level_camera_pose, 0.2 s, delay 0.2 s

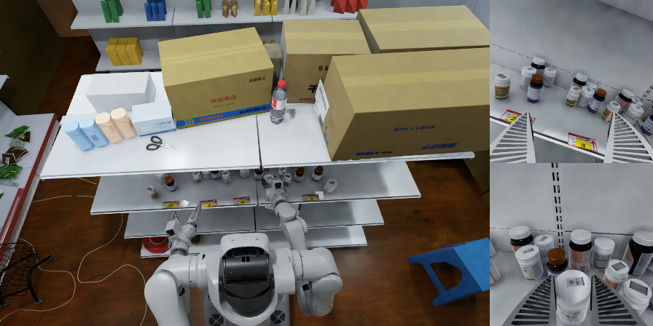R 115 1197 683, -16 50 85, 98 1 18, 55. L -279 1136 487, -5 37 93, 93 -31 17, 119. Camera 1304, -1 84 55, 100 1 0
R529799421484550585598501518055 L430784372495537593593469517119

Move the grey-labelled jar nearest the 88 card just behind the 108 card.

R513800422476550583596500528048
